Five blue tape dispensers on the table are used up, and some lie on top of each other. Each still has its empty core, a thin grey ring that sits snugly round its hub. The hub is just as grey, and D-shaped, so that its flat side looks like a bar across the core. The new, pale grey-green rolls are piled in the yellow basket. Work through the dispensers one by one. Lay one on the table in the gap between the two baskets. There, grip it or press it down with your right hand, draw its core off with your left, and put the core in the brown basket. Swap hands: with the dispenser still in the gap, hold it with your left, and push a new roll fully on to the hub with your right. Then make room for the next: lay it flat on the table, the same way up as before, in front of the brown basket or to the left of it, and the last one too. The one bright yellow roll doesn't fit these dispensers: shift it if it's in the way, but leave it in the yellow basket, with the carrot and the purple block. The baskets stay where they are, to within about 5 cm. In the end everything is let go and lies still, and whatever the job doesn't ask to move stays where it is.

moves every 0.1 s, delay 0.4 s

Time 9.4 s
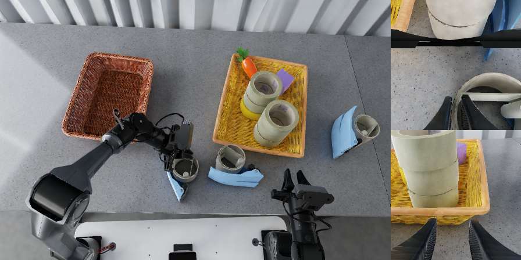C567 R582690298509527596599506489030 L507707312566575493490500401011

R502492503495501501500 L501496500
R504485505490502501500 L502492500499499499490
R507483508485503501500 L502486501499495499490
R507485508483503501500 L502480502500491499490
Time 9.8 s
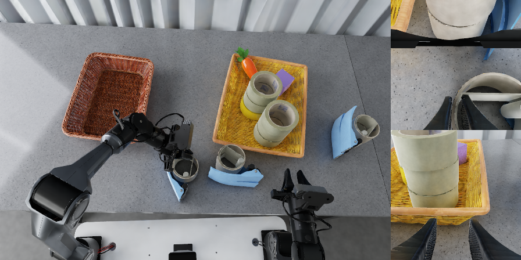C567 R582690298509527596599506489030 L506707312566575493490500401011

R509489509482503500500 L499477505500485499490
R510490510481503500500 L497478508501480500491
R511491511481504500500 L493480512501476500491
R511492511481504500500 L491481515502475500491
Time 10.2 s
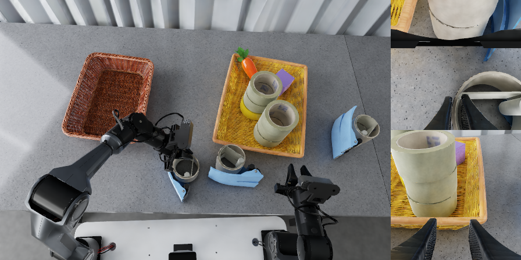C567 R583683301511538592599505487030 L506705312567574495494498400010

R510495510484503500500 L488481519502474500491
R509497508486502499500 L486481522503474500491
R500497506490498499500 L484482525503474500491
R492496505493494499500 L483482527504473500491
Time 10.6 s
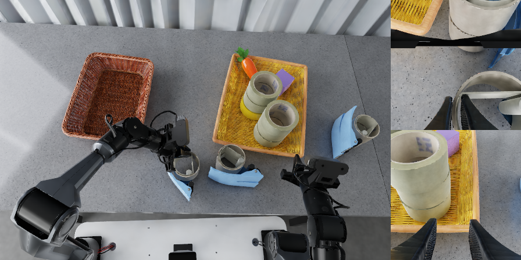C567 R586677306514554583598503482030 L504700313565575509518497402010

R484495505495490500500 L482482529504473500491
R478494505496487500500 L481481530505473499491
R474493505496486500500 L482481532506473499491
R472493504496485500500 L483481534507473499491
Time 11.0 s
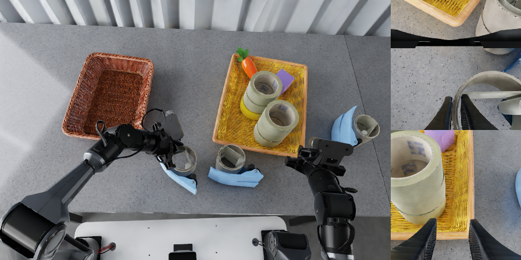C567 R587675310514562577598500482030 L499696315560577523540496408010

R472494504496485500500 L485480536508473499491
R471494503496485500500 L486478538509473498491
R471494503496485499500 L489475540511473497491
R471493503496485500500 L492471542514474497491
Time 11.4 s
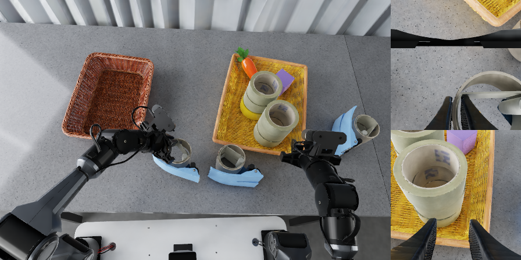C567 R579671314502564577600499498030 L492694320548579537567494426010

R471494503496485500500 L496470543515475497491
R470494502496484500500 L499470543516476496491
R470494502496483500500 L503472542516477496491
R470495502496483500500 L506473539516478497491
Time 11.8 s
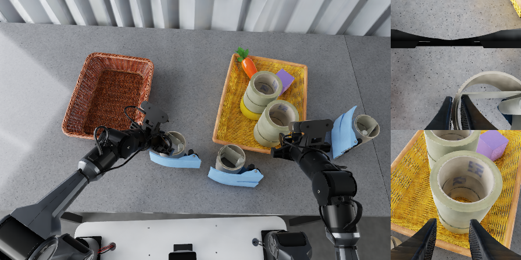C567 R570668318491566574599498514030 L486695325532582548586495450010

R470495503496483500500 L509474537516479498491
R469496502497483500500 L511475535516480498491
R469497502497482500500 L512476534517480499491
R469497502497482500500 L513476532517481500491
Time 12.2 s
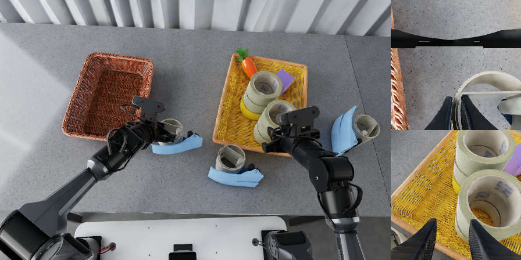C567 R562666322480568571596498529030 L483693332517580558597498475010

R469499502497481501500 L513477530517481501491
R468500501496481501500 L513477528517482501491
R469501501497481501500 L511478525518482503491
R469501500497481501500 L509478523519482504491
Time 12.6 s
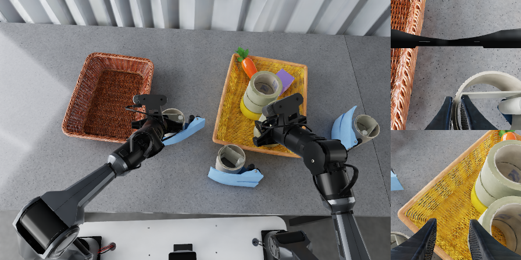C567 R552665327468570564588497548030 L484694339495576565600499508009

R470503500497481501500 L506481520518486505491
R471504499497480501500 L503483518516490505491
R472505498497480501500 L503489515512496504491
R472505497497480502500 L503492512510500503491
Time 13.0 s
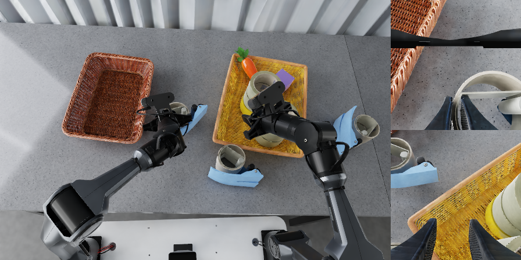C567 R544667333458572556577496563030 L488696342477572566594499533009

R473505496497480502500 L503494508507501501491
R475505495497481503500 L503496505504501500491
R479501490498484503500 L504490508505502500491
R482496486498487504500 L504484512507504502491
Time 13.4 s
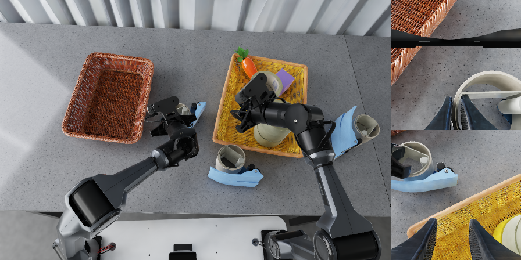C567 R537672339451574546564496576030 L488702342468570564589500545009

R486489481498491504500 L503479515509505503491
R488486479498493505500 L503478516510505504491
R490484477498495505500 L502478516510505504491
R490484477498495505500 L502478516510505503491
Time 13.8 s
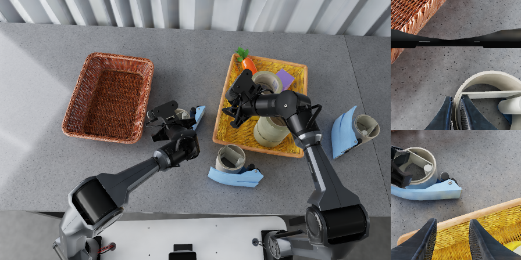C567 R533678343447575538554496584030 L489706340468574559588499548009

R491488477497496505500 L503478515510505503491
R491491477497496505500 L502480514509504503491
R492495479498496504500 L502487508505502502491
R494498480498496503500 L501495502502500500491
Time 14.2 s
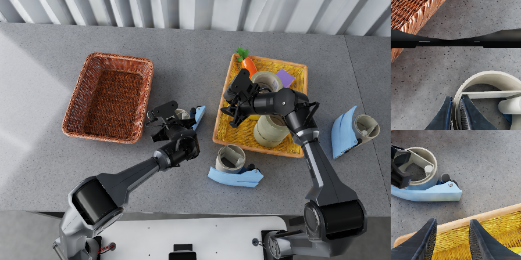C567 R532679343446575537551495586030 L489706340468574559588499548009

R494497482499497503500 L500502497499499499491
R494495484499497503500 L499505495497499499491
R494494484499498504500 L499507494497498499491
R494495484499498504500 L499508494497498499491
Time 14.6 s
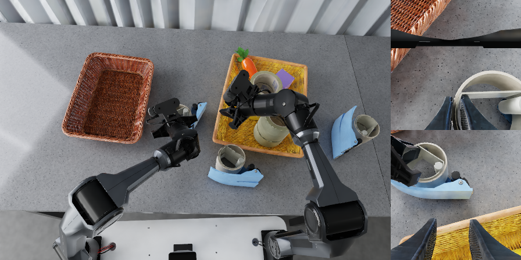C567 R531680342444575535550497587030 L489703342469571564589498546009

R495496484499498504500 L499508494496498500491
R495494484499497503500 L498507495497499500491
R495491484499497503500 L498505497
R495490484499498503500 L497503499
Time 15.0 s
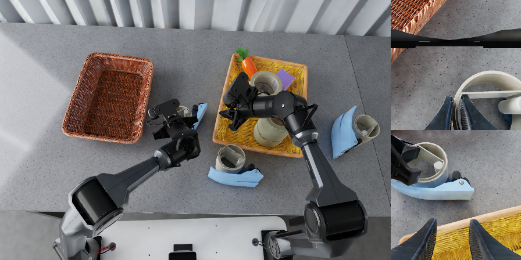C567 R531681342444575535550497587030 L490704341470573561588497547009

R495490484499498503500 L497503499
R495490484499498503500 L497503499
R495492487498498503500 L497502499
R496497490498498502500 L497502499
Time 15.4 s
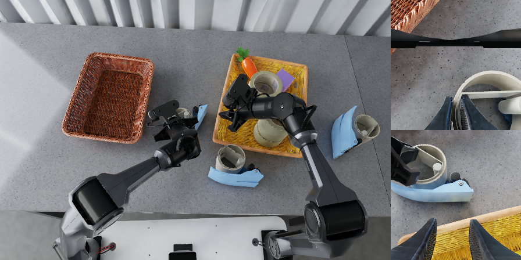C567 R531682342444575535550497587030 L490705340471575560588496548009

R498500494 L497502499
R499501497 L498502499
L498501500
hold
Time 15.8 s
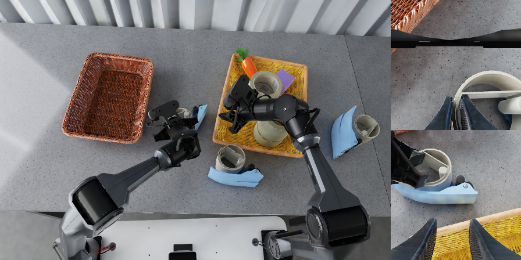C567 R530679339442574534549498587030 L490705340470575559588496548009

hold
hold
L499500500500499501522
L499500500500499501522
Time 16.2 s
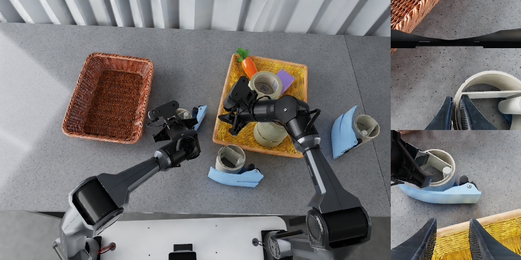C567 R530680338441574533548499588030 L490706340470575559588497548009

L499500500500500500515
hold
hold
hold
R496503503499499500500 L501491500
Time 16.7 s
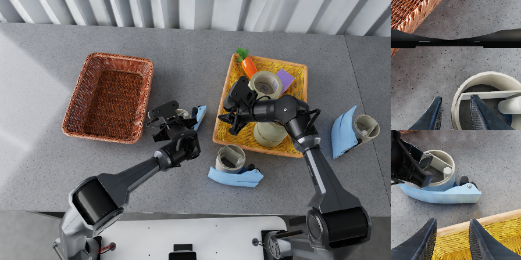C567 R530680338441574533548499588030 L490706340469575559588498548030

R493507505499497499500 L501481500
R489511509499496498500 L501477500499502500500
R487513513499495498500 L500477499499504500500
R486514515500494498500 L500483499497510499500
R486514516500494497500 L500487500496517498500
R485514517500494497500 L501491502495522498500
R485514517501495498500 L503494503496525498500
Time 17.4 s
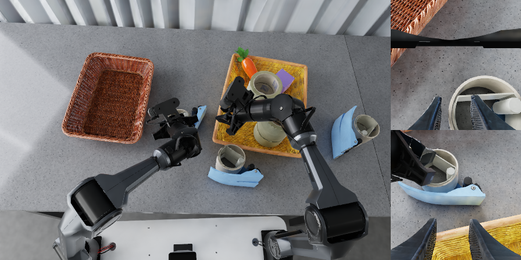C567 R527683339441575529545500590030 L490700340471575560589498546030

R487514516501495497500 L505495503496525499500
R487513516501495497500 L506496503496526498500
R487511516502495497500 L507496503497526498500
R489510514502495497500 L508496503498524497500
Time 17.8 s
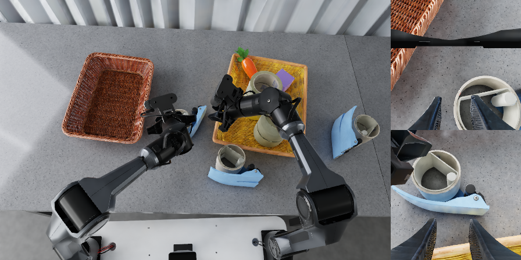C567 R522688342440576524539501592030 L489696340480577560595500532030

R492507511502496497500 L510496502499519496500
R494505510502497498500 L511496502500518496500
R495503509502497498500 L512496502500519495500
R496501507502497498500 L513495503501517495500
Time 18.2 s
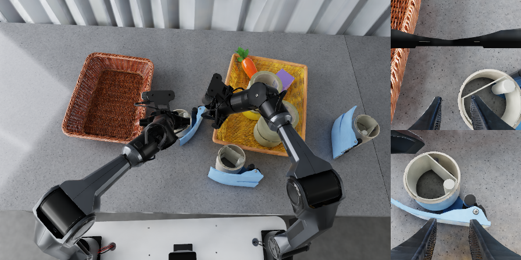C567 R517693346441578520533501594030 L487695340495581559600503506030

R498499505502498499500 L513494503501520494500
R500497502 L514493504501522493500
R501496502 L514493504502525493500
R501495502 L515492505503525492500
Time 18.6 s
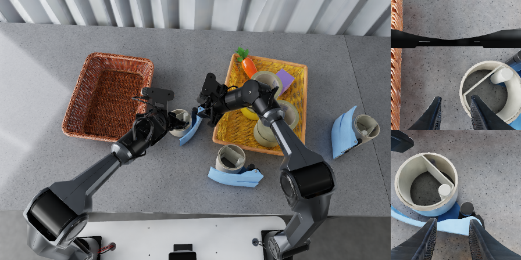C567 R514697348441579518530501595030 L486695340504583556599505486030

R501495502 L515491505504525491500
R501495501 L515489506505524490500
R501496501 L515488507506523490500
R501497500 L514488508506522489500
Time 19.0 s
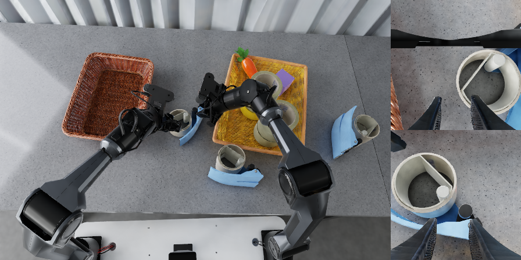C567 R514697349441579517529501596030 L486696339517585550592504462030

R501497500 L512489507505522489500
R501498500 L512490507504521488500
L512490508504521488500
L513489509504520487500
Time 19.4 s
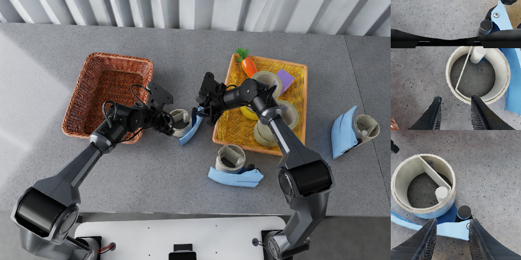C567 R514697349441579518529500596030 L486696339534584542574504433030

L512488509504520485500
L512488509504519484500
L512488508503519483500
L512487507502518483500
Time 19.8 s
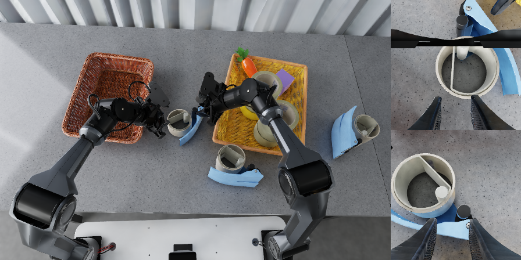C567 R514697349442579518529500596030 L485696339548582531552503414030

L513486506501513484500
L514485506500507485500
L515484505499501486500
L516483505499498487500
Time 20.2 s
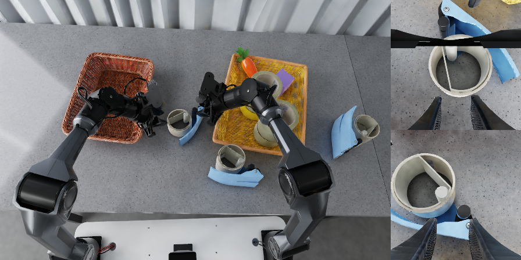C567 R514697349441579518529500596030 L484697340558579521531503405030

L516483506499497488500
L516483506498496488500
L516483505498496488500
L515485504498496488500
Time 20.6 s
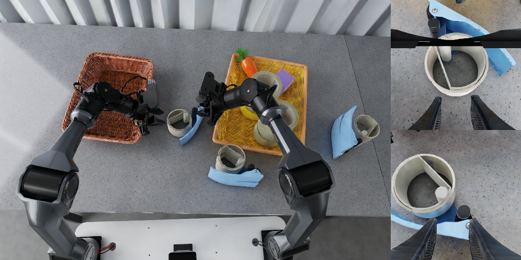C567 R514696349441579518529499596030 L483698340563577514519503402030

L513487503498497490500
L510489503499498492500
L507492502499498495500
L505495501500499497500
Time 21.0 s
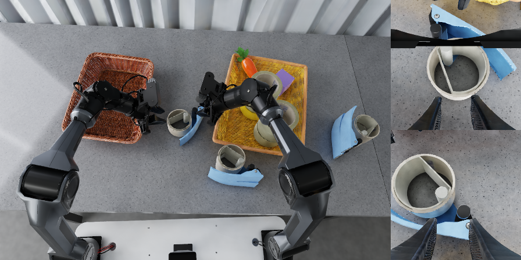C567 R514696349441579518529499596030 L484697341565575515520502402030

L503497500
L502498500
hold
hold
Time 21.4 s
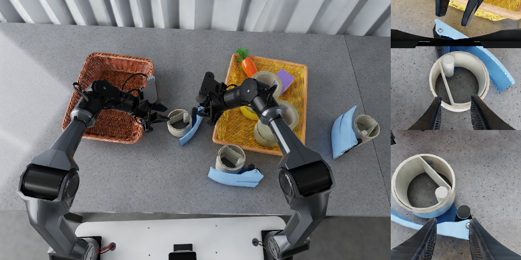C567 R514696349441579518529499596030 L487695342569570515522500402030

hold
R499504501500500500470 L499500500500500500540
R497509502500500499470 L499500500500500500540
R496513504500500499485 L500500500500500500540
R496517505 L500500500500500500532
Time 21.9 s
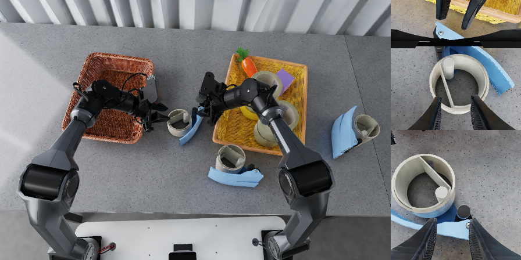C567 R514696349441579518529499596030 L487694342570570516522500403030

R497519505 L509503500500502500519
R498519504 L518506500500504500505
R498518502 L527510500500506500500
R498517501 L531512499500507500500
